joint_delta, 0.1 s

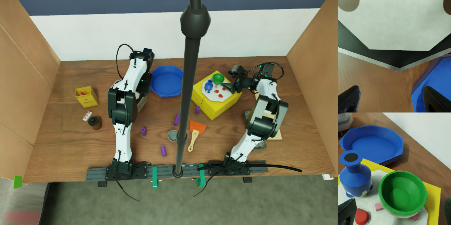R joints -23 103 74 -33 -64 -65, 421 -275 199, 54 72 -43, 82 -56 10, 82. L joints -16 121 114 -82 -4 -93, 404 159 148, 2 8 -100, 98 -20 1, 62. Camera -189 46 992, 47 -1 -88, -4 -100 0

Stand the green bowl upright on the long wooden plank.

R496520514483496505501 L500504501499499501499
